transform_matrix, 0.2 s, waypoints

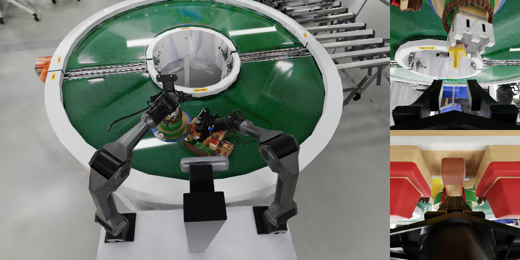R 402 -30 77, 37 59 -72, -85 53 0, 0. L 457 82 249, 75 -3 -66, 1 100 -3, 36. Camera -181 28 920, 57 -4 -82, -5 -100 1
right matrix: -0.380 -0.849 0.366 0.402 -0.607 0.528 0.594 -0.030 -0.698 0.004 -0.716 0.077; gripper: 0.000
left matrix: -0.660 0.006 0.751 0.457 -0.022 0.999 -0.027 0.082 -0.751 -0.035 -0.659 0.249; gripper: 0.036

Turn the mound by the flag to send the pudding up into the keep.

right matrix: -0.376 -0.847 0.376 0.403 -0.604 0.532 0.593 -0.030 -0.703 -0.004 -0.712 0.080
left matrix: -0.682 -0.078 0.727 0.465 -0.072 0.997 0.039 0.086 -0.728 -0.026 -0.685 0.239; gripper: 0.037
